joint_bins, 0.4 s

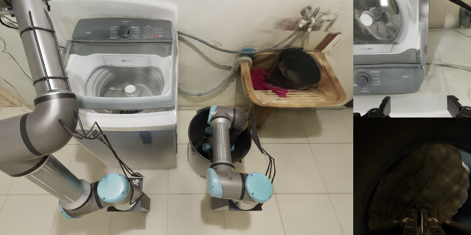R joints 82 14 80 -178 -99 -96, 463 -275 66, -13 -14 -98, -99 3 13, 9. L joints 109 -77 51 -97 -101 17, 617 594 1254, 57 -2 -82, 2 100 0, 87. Camera -125 49 1681, 49 -1 -87, 0 -100 1

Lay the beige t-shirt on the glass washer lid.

128 121 136 128 128 128 0 128 128 128 128 128 128 255
